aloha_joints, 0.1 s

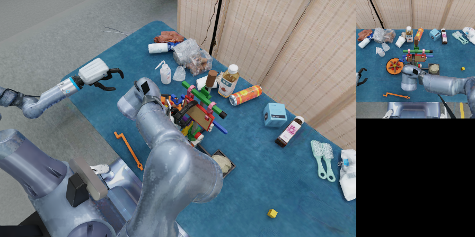R joints 109 -75 32 -81 93 63 82, 456 0 241, 96 -23 -14, -14 -1 -99, 80, tips -12 83 134, -21 148 145, -24 79 88, -41 80 80, -57 82 66. L joints 5 -76 -25 -99 99 67 15, 356 330 170, 47 -46 -76, 84 -2 54, 51, tips 2 92 129, 19 133 151, 19 78 80, 37 82 73, 54 83 64. Camera 181 -221 850, 32 34 -89, 73 -68 0
[0.094, -1.324, -0.432, -1.724, 1.721, 1.171, 0.258, 0.53, 0.002, 0.092, 0.129, 0.019, 0.133, 0.151, 0.019, 0.078, 0.080, 0.037, 0.082, 0.073, 0.054, 0.083, 0.064, 1.901, -1.306, 0.554, -1.411, 1.629, 1.092, 1.424, 0.83, -0.012, 0.083, 0.134, -0.021, 0.148, 0.145, -0.024, 0.079, 0.088, -0.041, 0.080, 0.080, -0.057, 0.082, 0.066]

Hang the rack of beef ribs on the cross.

[0.094, -1.324, -0.432, -1.724, 1.721, 1.171, 0.258, 0.52, 0.002, 0.091, 0.130, 0.019, 0.133, 0.151, 0.019, 0.078, 0.080, 0.037, 0.082, 0.073, 0.054, 0.083, 0.064, 1.901, -1.307, 0.553, -1.411, 1.629, 1.091, 1.425, 0.82, -0.012, 0.082, 0.134, -0.022, 0.147, 0.145, -0.024, 0.079, 0.088, -0.041, 0.080, 0.079, -0.057, 0.083, 0.066]
